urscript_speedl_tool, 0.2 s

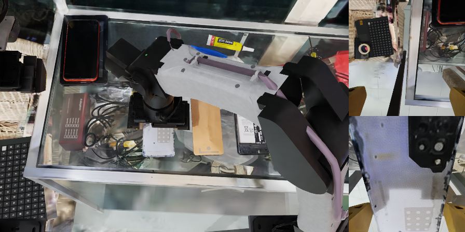R 16 685 231, 4 100 -6, 100 -4 -1, 69. L -256 559 260, 0 99 15, 100 -1 3, 81. Camera 707, 7 94 34, 100 -7 0

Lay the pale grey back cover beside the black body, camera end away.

speedl(in_tool([-0.004, 0.137, -0.023, -0.02, 0.02, -0.02]), a=5) # right
rq_move(79) # right
speedl(in_tool([0.000, 0.000, 0.000, 0.00, 0.00, 0.00]), a=5) # left
rq_move(35) # left
